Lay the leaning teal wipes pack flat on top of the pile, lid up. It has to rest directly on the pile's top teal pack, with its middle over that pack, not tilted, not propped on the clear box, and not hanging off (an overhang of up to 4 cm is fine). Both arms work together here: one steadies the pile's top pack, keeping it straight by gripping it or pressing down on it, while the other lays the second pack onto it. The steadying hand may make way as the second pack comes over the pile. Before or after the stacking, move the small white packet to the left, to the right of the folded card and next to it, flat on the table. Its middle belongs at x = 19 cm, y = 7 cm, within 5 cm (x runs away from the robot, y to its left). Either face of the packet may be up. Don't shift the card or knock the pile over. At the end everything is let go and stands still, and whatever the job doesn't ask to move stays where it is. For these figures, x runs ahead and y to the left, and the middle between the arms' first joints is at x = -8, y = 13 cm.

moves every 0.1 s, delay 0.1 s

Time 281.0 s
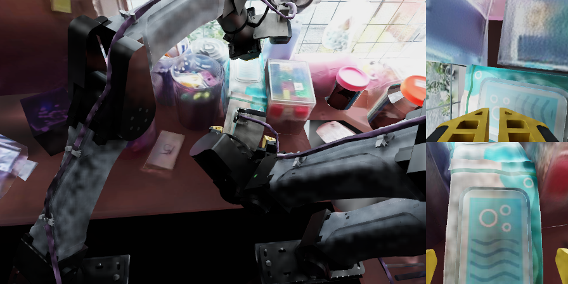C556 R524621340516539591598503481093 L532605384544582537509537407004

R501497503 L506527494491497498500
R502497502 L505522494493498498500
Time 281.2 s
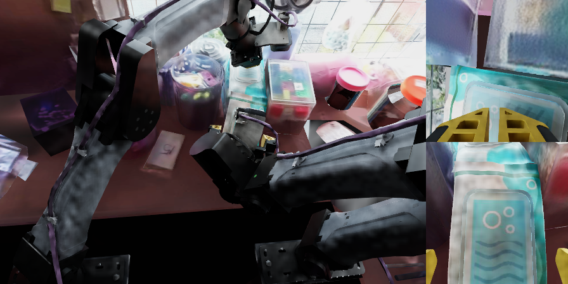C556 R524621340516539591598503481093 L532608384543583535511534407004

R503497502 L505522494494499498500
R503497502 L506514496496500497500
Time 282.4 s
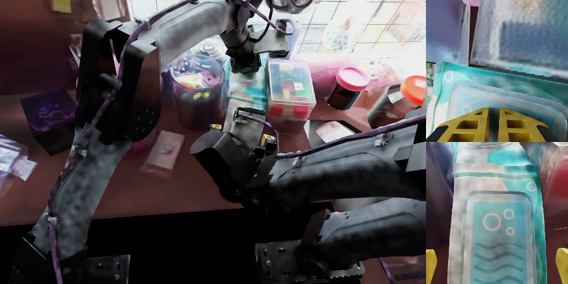C556 R525621340516538591598503481093 L533611384543583535512533406004

R502498500 L504506495497500498500
R502499500 L503505495497500499500
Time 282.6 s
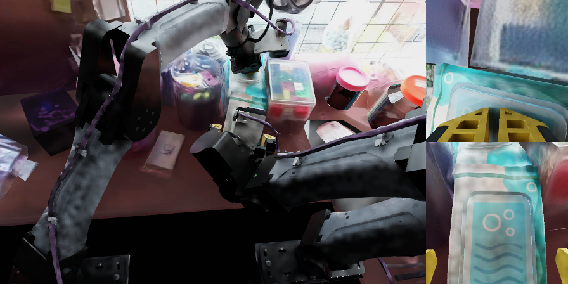C556 R525621340516538591598502481093 L533611384544583534512533406004

R501499500 L502505495
R502499500 L501504495
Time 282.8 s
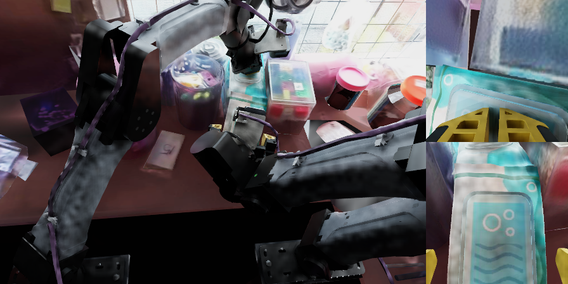C556 R525621340516538591598502481093 L533611384545583534513532406004

R502499500 L501504494
R502499500 L501504495
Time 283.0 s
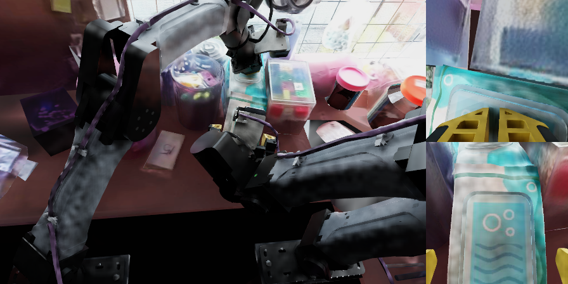C556 R524621340516538591598503481093 L533611384545583534513532406004

R501499500 L501504495
R502499500 L501504495
R502499500 L501504495
R501499500 L501504495
R501499500 L501504495
R502499500 L501504495
R502499500 L501504495
R502499500 L501504495
R501501499503501501500 L501504495
R501504498504501501500 L501504495
R501504498504501501500 L500504495
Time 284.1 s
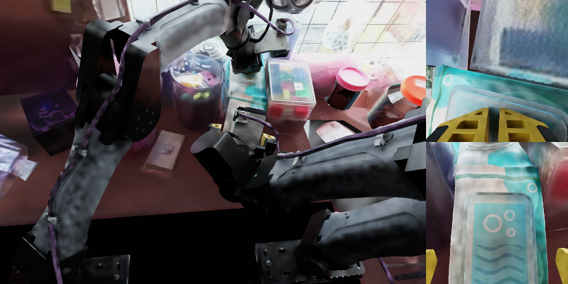C556 R525621340516538591598504481093 L534611384545583534513532406004

R502504500503502500500 L500504496
R500503502503501501500 L500504496
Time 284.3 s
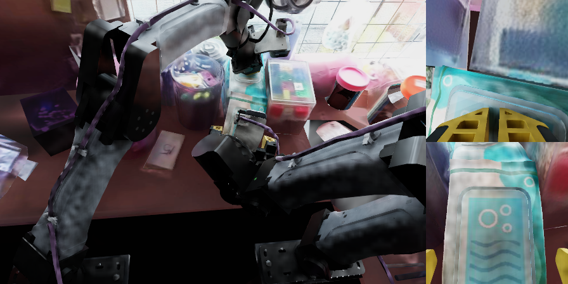C556 R525622340517537591598504480093 L534611384545582534513532406004

R500503502 L500504496
R502504503 L500504496
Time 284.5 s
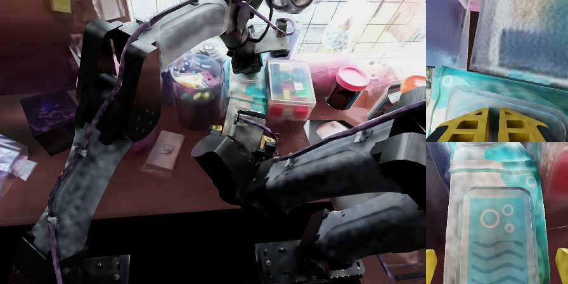C556 R525623341516536592598505481093 L534611384545582534513532406004

R501504504 L500504496
R502505503 L500504496
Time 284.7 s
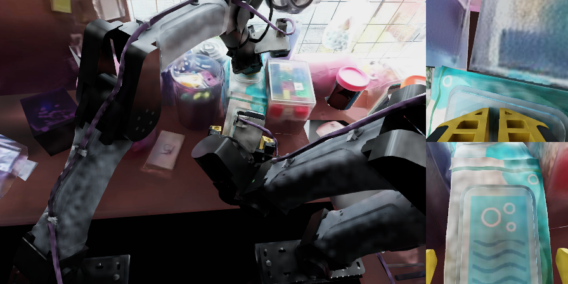C556 R525624341517536592598505480093 L534611384545582534513532406004

R501506503 L500504496
R501507504 L500504496
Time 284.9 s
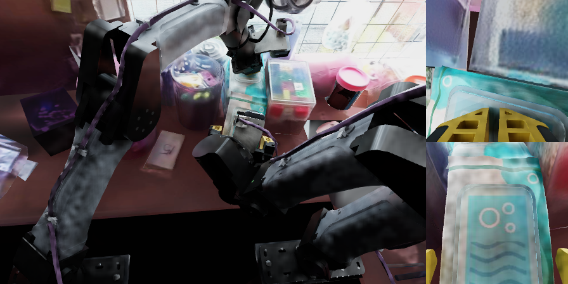C556 R525624342517535592598505480093 L534611384545582534513531406004

R501506503 L500504496
R501504502 L499504496
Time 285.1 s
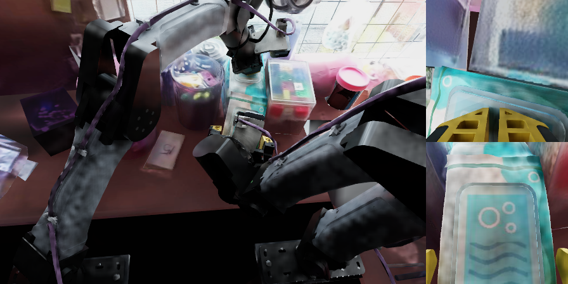C556 R525625342518535592598504479093 L534611384545582534513531406004

R498502500 L500504497
R499502500 L499503498
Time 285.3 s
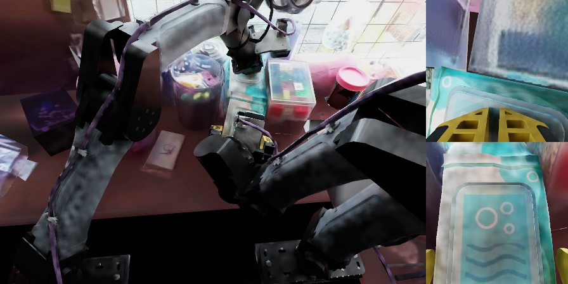C556 R525625343518534592598505479093 L534611384545582534513531406004

R499503499 L499503498
R500504499 L499503498
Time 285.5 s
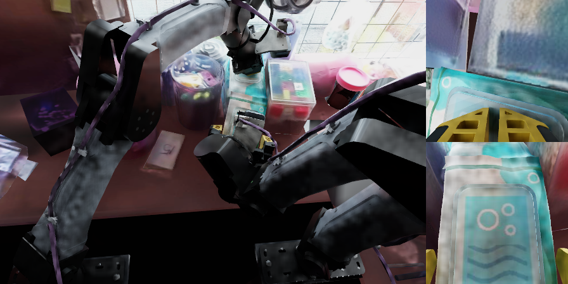C556 R525625343518534592598505479093 L534611384545582534513531406004

R500504499 L499503498
R500504499 L499503498
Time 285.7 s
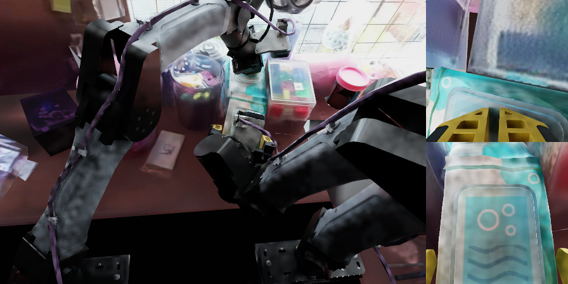C556 R525625343518534592598505479093 L534611384545582534513531406004

R500504499 L499503498
R500504499 L499503498
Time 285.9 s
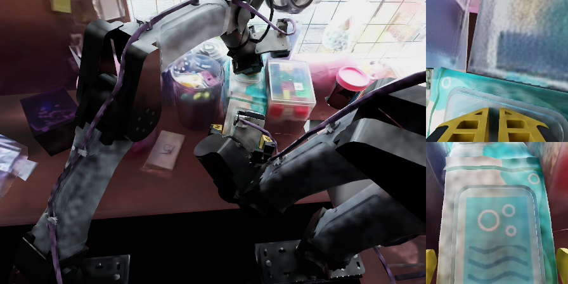C556 R525625343517534592598506480093 L534611383545583534513531406004

R500504499 L499503498
R500504499 L499503499
R500504499 L499503499
R500504499 L499503499
R500503499 L499503499
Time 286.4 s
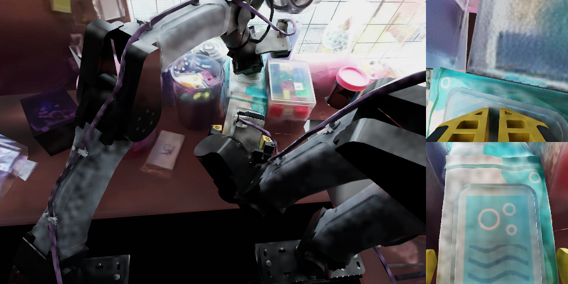C556 R525625343517535592598505480093 L534611383545583534513531406004

R500502499 L499503499
L499503499
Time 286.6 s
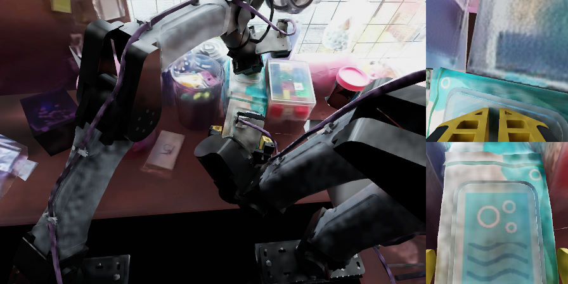C556 R525626342517535592598505480093 L534611383545583534513531406004

L499502499
L499503499
L499502499
L499503499
L499502499
L499502499
L499502499
L499503499
L499502499
R500500500500500500477 L499502499
R500500500500500500477 L499502499
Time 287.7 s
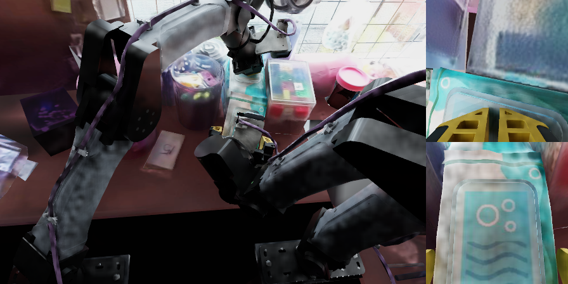C556 R525626342517535592598504480085 L534611383545583534513531406004

R500500500500500500485 L499502499
R500500500500500500488 L499502499
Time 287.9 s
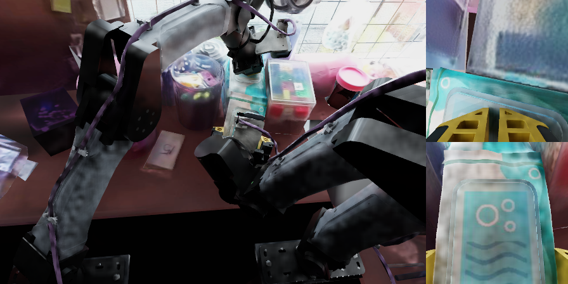C556 R525626342517535592598504480083 L534611383545583534513531406004

R500500500500500500488 L499502499
R500500500500500500489 L499502499
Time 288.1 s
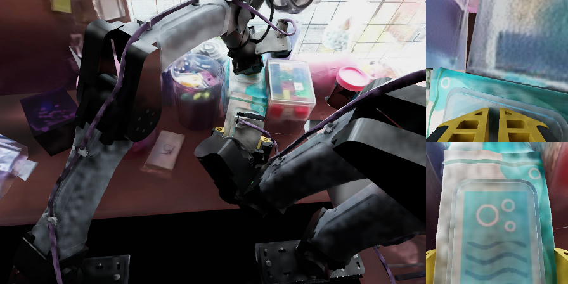C556 R525626342517535592598504480082 L534611383545583534513531406004

L499502499
L499502499
L499502499
R498493498 L499502499
R496485497 L499502499
R495474493496499500490 L499502499
R494463492493498501490 L499502499
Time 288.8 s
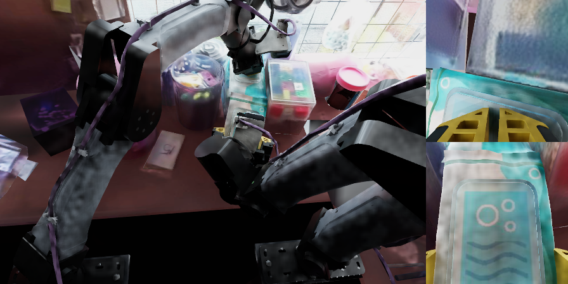C556 R526625341517537591598502481082 L534611383545583534513531406004

R494457492488497502490 L499502499
R498461490482496501490 L499502499
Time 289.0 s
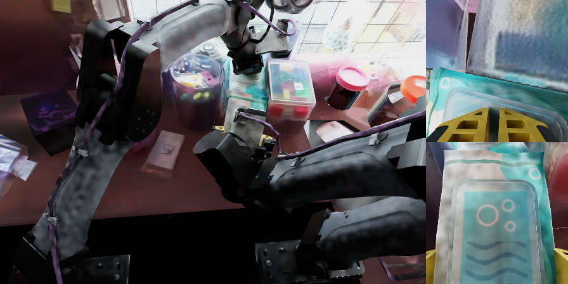C556 R523618341513541590598505483082 L534611383545583534513531406004

R505470486476494498490 L499502499
R509475483473493496490 L499502500
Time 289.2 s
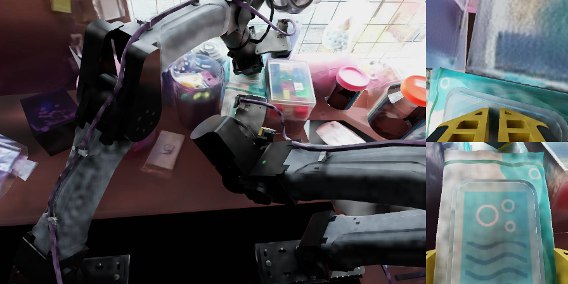C556 R522613339509550586599505487082 L534611383545583534513531406004

R512476485472494497490 L499502500
R510474487473493498490 L499502500
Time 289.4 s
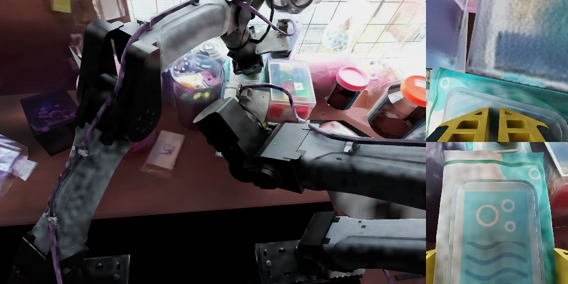C556 R523610338507561579599502489082 L534611383545583534513531406004

R508479498477494499490
R507485508480494499490 L499502499
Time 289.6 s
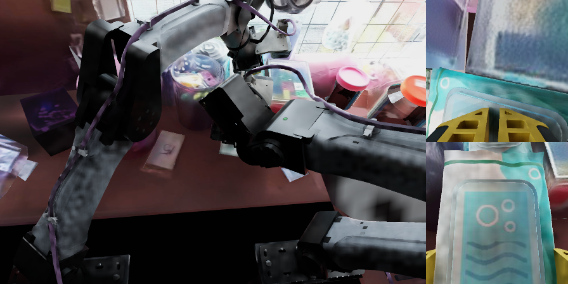C556 R525607337506571570600501491082 L534611383545583534513531406004

R504491513485495499490 L499502500
R501494514489495500490
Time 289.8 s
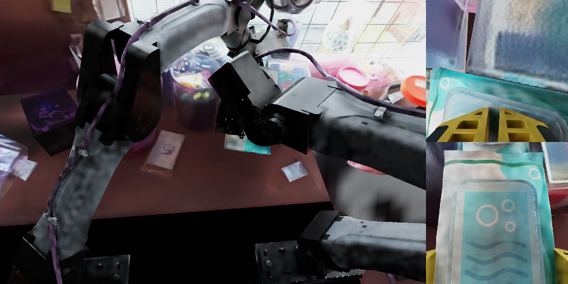C556 R527609340507579561600498491082 L534611383545583534513531406004

R497489509495495501490 L499502500
R495484507500496502490
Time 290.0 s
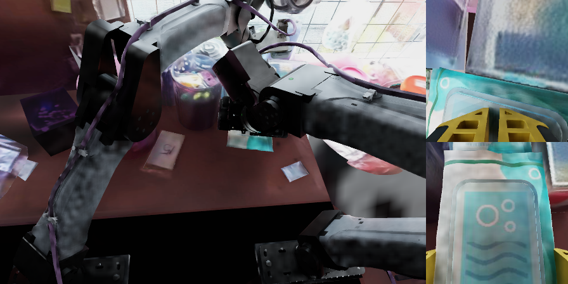C556 R527610340507582557600497493082 L534611383545583533513531406004

R495481506503498502490
R496481506504499502490 L499502500
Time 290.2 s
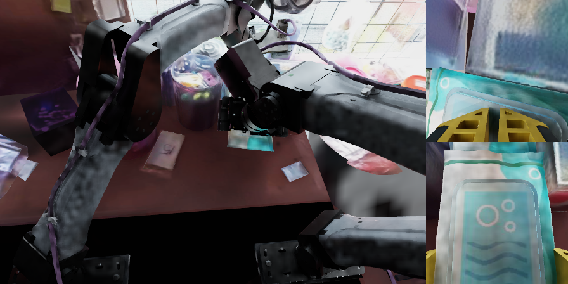C556 R527610340506582556600497494082 L534611383545583533513531406004

R497481507504500502490
R497481507504500502490
